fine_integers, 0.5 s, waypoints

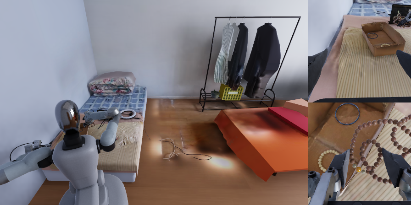R 729 27 129, 54 30 -79, 46 -89 -2, 45. L 424 342 248, 93 -23 -28, -24 -97 -2, 92. Camera -924 -256 1275, 82 -29 -49, -33 -94 0
72852,2713,12878,-27366,-6563,-9407,4475,42368,34182,24754,23895,-3078,17989,9162

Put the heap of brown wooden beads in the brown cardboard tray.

73961,11205,12756,-26396,-8319,-9584,0,42366,34179,24740,23895,-3073,17985,9217
